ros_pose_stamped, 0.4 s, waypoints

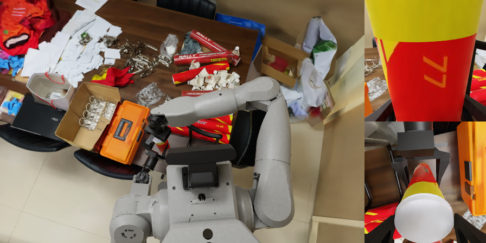R 344 156 391, -13 8 -99, 55 84 0, 66. L 343 152 249, 87 -49 -4, -49 -87 0, 67. Camera 42 51 1575, 30 -1 -95, -6 -100 -1
right_pose: {position: {x: 0.3437, y: 0.1556, z: 0.3915}, orientation: {x: -0.284, y: -0.956, z: -0.022, w: 0.073}}
right_gripper: {position: 0.0664}
left_pose: {position: {x: 0.3431, y: 0.1517, z: 0.2487}, orientation: {x: 0.697, y: -0.181, z: 0.670, w: 0.177}}
left_gripper: {position: 0.0670}

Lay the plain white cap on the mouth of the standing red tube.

right_pose: {position: {x: 0.3465, y: 0.1518, z: 0.3908}, orientation: {x: -0.287, y: -0.955, z: -0.022, w: 0.070}}
right_gripper: {position: 0.0559}
left_pose: {position: {x: 0.3432, y: 0.1518, z: 0.2487}, orientation: {x: 0.697, y: -0.181, z: 0.671, w: 0.176}}
left_gripper: {position: 0.0602}
